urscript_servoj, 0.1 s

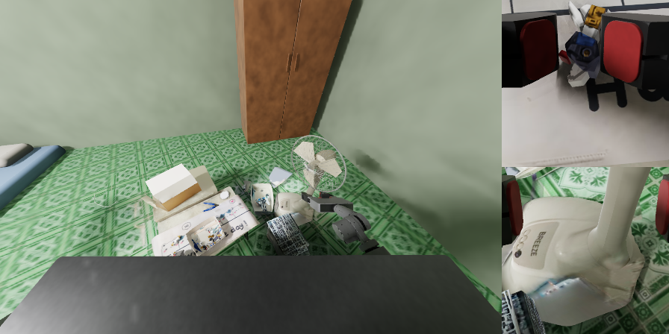R joints 102 -90 73 79 -15 -46 -156, 693 -421 153, 73 -2 -68, -1 -100 2, 106. L joints -49 -62 142 -109 56 68 -105, 347 468 29, 50 23 -84, 41 -91 0, 9. Torso joints 297. Base. Camera 134 -1 983, 71 1 -70, 0 -100 -1
servoj([1.7733, -1.5772, 1.2765, 1.3702, -0.2704, -0.7956, -2.7244]) # right
rq_move(0) # right
servoj([-0.8466, -1.0889, 2.4717, -1.9106, 0.9727, 1.1933, -1.8322]) # left
rq_move(232) # left
set_torso([0.297])
set_base([0.000, 0.000, 0.0000])

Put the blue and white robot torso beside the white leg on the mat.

servoj([-0.8507, -1.0939, 2.4701, -1.8926, 0.9745, 1.1834, -1.8408]) # left
rq_move(251) # left
set_base([0.000, 0.000, 0.0003])
